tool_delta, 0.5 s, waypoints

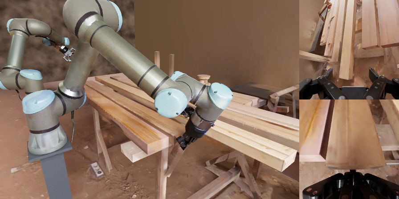R 141 444 649, -22 89 41, 84 -4 54, 1. L -760 253 1917, 75 66 3, -56 66 -50, 88. Camera 463, 0 34 94, 100 0 0

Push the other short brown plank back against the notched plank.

R493501501500500500499 L500500500500500500500
